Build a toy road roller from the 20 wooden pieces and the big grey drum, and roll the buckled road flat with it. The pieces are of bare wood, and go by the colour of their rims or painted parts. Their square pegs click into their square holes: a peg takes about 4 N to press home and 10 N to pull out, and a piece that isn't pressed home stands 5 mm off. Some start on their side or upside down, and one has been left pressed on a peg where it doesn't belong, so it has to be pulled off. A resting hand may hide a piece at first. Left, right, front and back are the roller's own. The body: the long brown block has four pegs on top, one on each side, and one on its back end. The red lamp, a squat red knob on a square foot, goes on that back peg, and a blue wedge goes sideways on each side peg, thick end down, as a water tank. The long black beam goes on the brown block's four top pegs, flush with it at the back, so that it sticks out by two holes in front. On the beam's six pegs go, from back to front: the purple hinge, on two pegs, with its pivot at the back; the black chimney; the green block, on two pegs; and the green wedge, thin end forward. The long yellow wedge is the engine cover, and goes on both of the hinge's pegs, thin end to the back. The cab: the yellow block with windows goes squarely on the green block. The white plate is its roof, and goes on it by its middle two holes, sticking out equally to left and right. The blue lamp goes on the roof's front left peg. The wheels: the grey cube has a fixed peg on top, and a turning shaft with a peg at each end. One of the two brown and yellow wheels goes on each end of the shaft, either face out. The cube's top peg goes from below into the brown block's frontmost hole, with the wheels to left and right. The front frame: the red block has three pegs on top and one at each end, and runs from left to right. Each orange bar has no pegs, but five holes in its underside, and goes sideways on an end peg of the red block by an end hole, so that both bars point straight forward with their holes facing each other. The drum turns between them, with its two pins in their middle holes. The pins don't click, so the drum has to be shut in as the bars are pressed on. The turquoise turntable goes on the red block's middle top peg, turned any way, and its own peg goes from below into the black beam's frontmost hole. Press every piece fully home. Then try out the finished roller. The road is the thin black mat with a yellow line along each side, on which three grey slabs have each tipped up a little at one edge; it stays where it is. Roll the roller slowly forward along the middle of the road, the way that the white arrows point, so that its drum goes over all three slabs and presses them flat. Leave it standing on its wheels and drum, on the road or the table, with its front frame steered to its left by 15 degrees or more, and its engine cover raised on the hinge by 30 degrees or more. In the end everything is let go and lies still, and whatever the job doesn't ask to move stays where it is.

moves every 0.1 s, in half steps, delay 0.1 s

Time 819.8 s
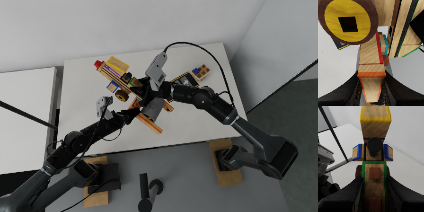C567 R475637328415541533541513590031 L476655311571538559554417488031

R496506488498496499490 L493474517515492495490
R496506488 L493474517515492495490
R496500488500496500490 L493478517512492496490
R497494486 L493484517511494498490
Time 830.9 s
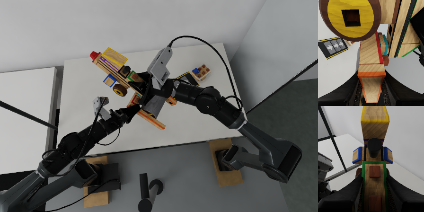C567 R477624327414531540544508589031 L478644310572527564549415480031

R478612512486496474490 L501504506
R478612512486496474490 L501504506
R478612512486496474490 L501504506
R476612511486496474490 L499502504
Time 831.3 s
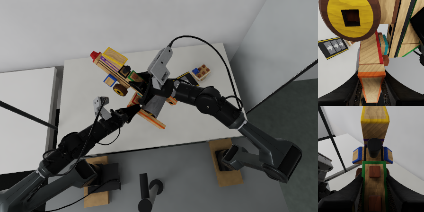C567 R477624327414531540544508589031 L478644311572527564549416480031

R476610511486494474490 L499502504
R476612511486494474490 L499504504
R479602510487496477490 L497512505496498502490
R482592510487496480490 L495522504494498506490
R483584511489498481490 L495532504490498508490
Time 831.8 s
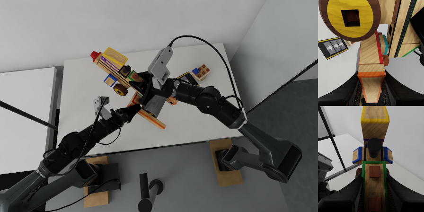C567 R477624327414532540544508589031 L478644311572527564549416480031

R483574511492498483490 L492540504489496509490
R486566510491498485490 L492550504485496512490
R488558511493500488490 L492558504482496512490
R489550509493500488490 L491566503481496514490
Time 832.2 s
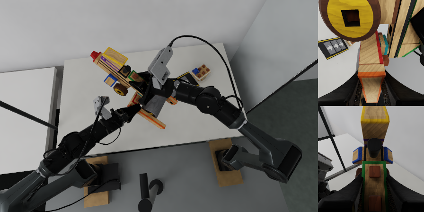C567 R477624327414532540544508589031 L478644311572527564550416480031

R489546509495500489490 L489570502478496515490
R491540511496500492490 L489574502477496516490
R492536509496500492490 L489580502476496518490
R492530509497500493490 L487584501475496520490
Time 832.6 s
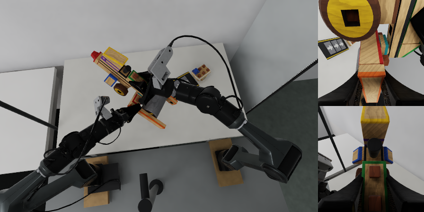C567 R477624327414532540545508589031 L479645311572527564550416480031

R492524509 L487590501472496520490
R492524509498500496490 L487592501472496520490
R493524507 L488590499472496520490
R492524509 L488590499473496518490
R492524509 L487590498473496518490
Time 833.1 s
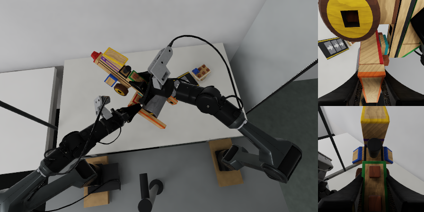C567 R477624327414532540544507589031 L479645311572528564550416480031

R492524509 L487590498473496518490
R492524509 L487590498472496520490
R493520507 L487584498475498520490
R494510506 L488572497477498516490
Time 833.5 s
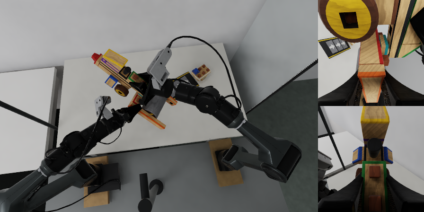C567 R477627328415534540544507589031 L478647312571530563551416482031

R499496502 L492558494481500514490
R501482498 L496544492486500510490
R504478498 L496536492491500511490
R504478498 L496532492492500509490
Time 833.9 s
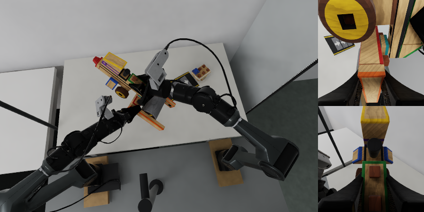C567 R475631329416537539545508589031 L478650312570534563553416487031

R505476496504502505490 L497530493492502509490
R504476498 L497528493491502506490
R506478499 L497526493493502507490
R506478499 L497524493493502507490
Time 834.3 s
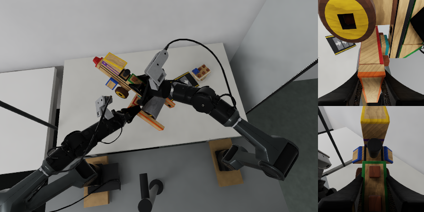C567 R475631329416538539545509589031 L477651312569535563554417487031

R504478501 L497522493494502506490
R503480499 L497522493494502506490
R503480499 L499520494494500506490
R503482499 L499520494494500506490
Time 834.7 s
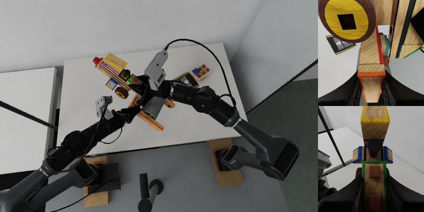C567 R475631328416538539545508589031 L477651311570535563554417487031

R503482499 L499520494493500503490
R503484502 L499518494493500503490
R503486502 L498518496493502503490
R503488502 L498520496493500503490
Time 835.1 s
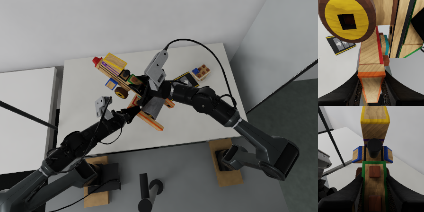C567 R475631328416537539545508589031 L477651311569535563554417486031

R503490502 L499520494493500503490
R502492504 L499520494491500503490
R501492503 L499522494491500503490
R501494503 L499522494491500503490
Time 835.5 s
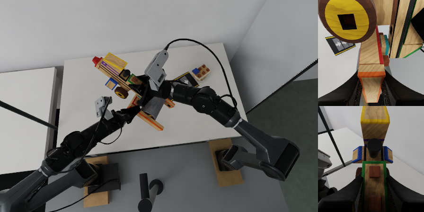C567 R476630328416537539544508589031 L477650311570534563554417485031

R501494503 L498522496491500503490
R501494503 L498522496491500503490
R499504504498500499490 L498514496494500501490
R497514505498500496490 L499508497496500495490
R495520504496498495490 L501504498497500493490
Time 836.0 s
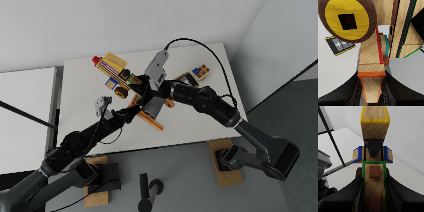C567 R476630328416537539544508589031 L477650311570534563554417485031

R495528504496498492490 L501502498497502493490
R494534506496498492490 L501500498499502494490
R492540504495498489490 L503498499500502493490
R492546504493498488490 L503494499501500491490
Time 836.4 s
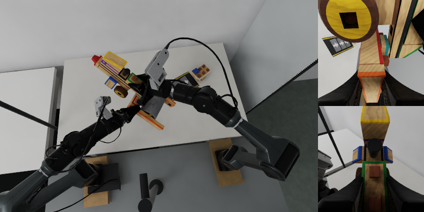C567 R476629328415536539544508589031 L477649312571532563552416484031

R491552506492498487490 L503490499501500491490
R491552503492498487490 L503490499502500494490
R491550503492498487490 L504492501
R491550503492498487490 L504494501
